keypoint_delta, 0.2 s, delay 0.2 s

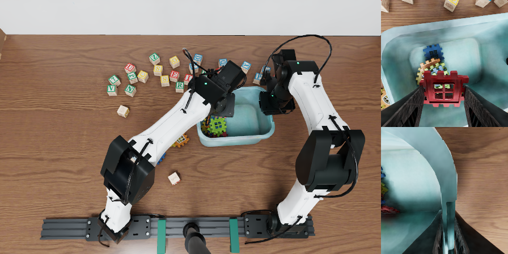R 278 790 346, -1 100 -2, 100 1 7, 13. L 107 741 338, 25 93 28, 97 -22 -13, 50. Camera 893, 2 94 35, 100 -2 0

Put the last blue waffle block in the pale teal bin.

R500500500507500500493500499 L429485489526492488494496526
